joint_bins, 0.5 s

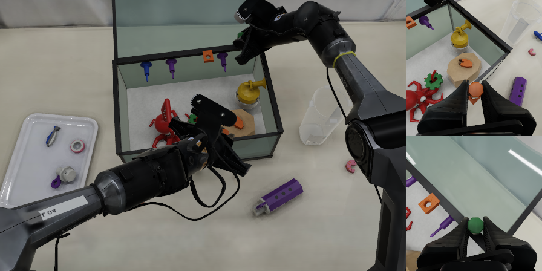R joints 11 130 -112 34 47 -57, 544 -85 162, 41 52 -75, 78 -62 0, 18. L joints -54 94 -59 35 19 -46, 290 -32 193, 54 -42 -72, -61 -79 1, 17. Camera 3 4 852, 40 1 -92, -2 -100 -1

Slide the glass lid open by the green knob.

128 129 127 128 128 128 1 128 131 132 150 123 106 0
